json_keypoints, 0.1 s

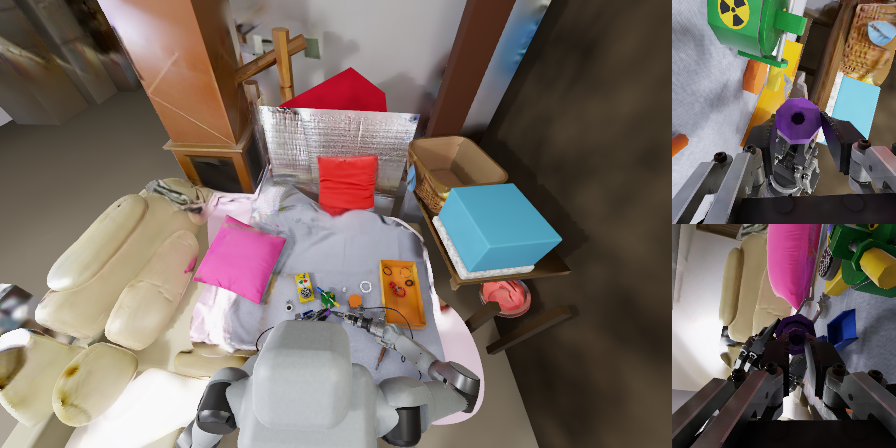R 408 -37 111, 30 95 -10, 16 -16 -97, 16. L 408 -3 108, 62 -77 -15, 36 11 93, 36. Camera -60 -49 1330, 65 2 -76, 5 -100 2
{"right": {"points": [371.8, -150.4, 123.5, 404.6, -33.7, 128.7, 410.5, -39.4, 93.7]}, "left": {"points": [333.1, 89.2, 125.6, 417.7, 0.0, 133.6, 397.6, -6.3, 82.2]}}

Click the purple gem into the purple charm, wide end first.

{"right": {"points": [372.7, -140.3, 119.2, 404.7, -24.2, 119.2, 409.8, -27.4, 100.2]}, "left": {"points": [331.8, 87.1, 126.4, 409.2, -4.9, 118.5, 402.0, -7.2, 100.0]}}
